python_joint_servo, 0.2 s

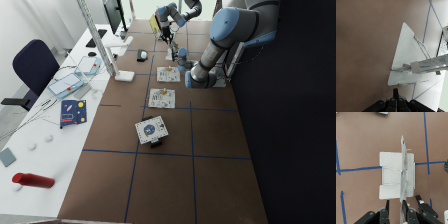R joints 47 -70 112 -105 131 145, 418 -319 161, -21 3 -98, -97 12 21, 33. L joints -14 -151 -52 -157 -103 -99, 285 -247 29, -1 -70 -72, 16 -71 69, 0. Camera 375 1096 1008, 2 -55 -84, -100 -3 0
right.servo_j([0.828, -1.225, 1.954, -1.837, 2.287, 2.526])
right.gripper.move(0.033)
left.servo_j([-0.244, -2.639, -0.910, -2.749, -1.801, -1.735])
left.gripper.move(0.000)

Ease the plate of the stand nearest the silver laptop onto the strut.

right.servo_j([0.860, -1.203, 2.012, -1.940, 2.301, 2.490])
left.servo_j([-0.248, -2.623, -0.947, -2.726, -1.803, -1.735])
